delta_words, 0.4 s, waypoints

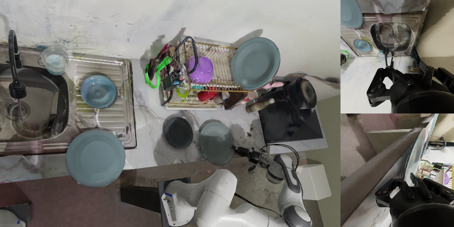R 993 1073 201, -76 51 41, -52 -85 8, 32. L -264 704 163, -7 87 48, -99 -1 -13, 87. Camera 1100, 43 85 29, 89 -45 0

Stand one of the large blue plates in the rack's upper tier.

R left 14 down 2 tipnear 1 cw 2 tipright 1 open 1
